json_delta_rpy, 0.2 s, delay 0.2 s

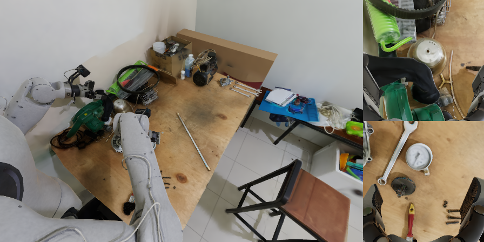R 410 -136 136, 29 19 -94, 53 -85 -1, 108. L 460 234 222, 81 -15 -56, -17 -99 1, 121. Camera 190 -482 770, 50 34 -79, 56 -83 0

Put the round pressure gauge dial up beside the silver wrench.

{"right": {"position": {"x": 0.1, "y": 0.3, "z": 0.0}}}
